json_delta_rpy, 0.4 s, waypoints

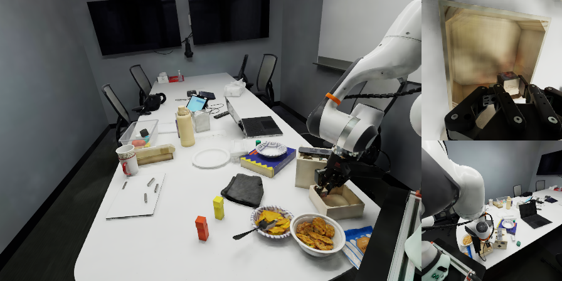R 315 -185 53, 25 17 -95, 60 75 29, 32. Camera 109 562 630, 66 -62 -43, -72 -69 -10

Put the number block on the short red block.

{"arm": {"position": {"x": -11.1, "y": 2.3, "z": 45.3}, "rotation": {"roll": -0.5, "pitch": 0.8, "yaw": 0.2}, "grip": 0.00}}
